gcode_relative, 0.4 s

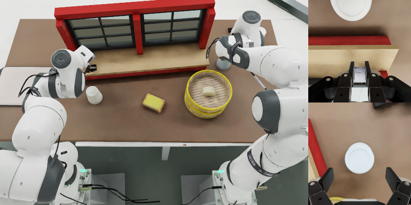R 577 -402 109, 22 -4 -98, -19 -98 -1, 88. L 460 320 142, 43 4 -90, -9 100 0, 21. Camera -175 -22 1135, 42 1 -91, 0 -100 -1

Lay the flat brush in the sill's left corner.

T1 G91 G1 X0.0 Y0.0 Z0.0 A0.0 B0.0 C0.0 S87.5
T2 G91 G1 X15.2 Y11.0 Z-29.8 A1.0 B-7.8 C-0.1 S0.5
